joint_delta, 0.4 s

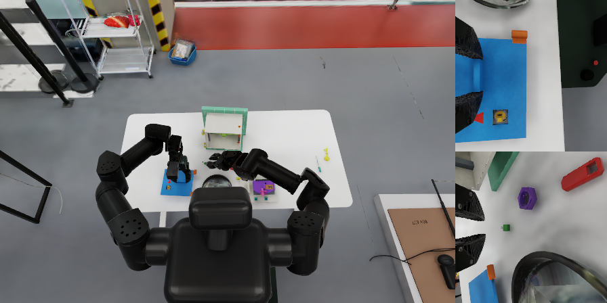R joints -48 -27 64 -96 133 -48 -3, 490 81 61, 36 62 -70, -87 49 -1, 19. L joints -70 39 -87 -68 -17 -62 -79, 384 216 40, -26 2 -96, 3 100 2, 44. Camera -122 -30 1256, 49 1 -87, 1 -100 -1

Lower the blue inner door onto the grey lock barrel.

R500500500500500500500501 L509491502518480494517456
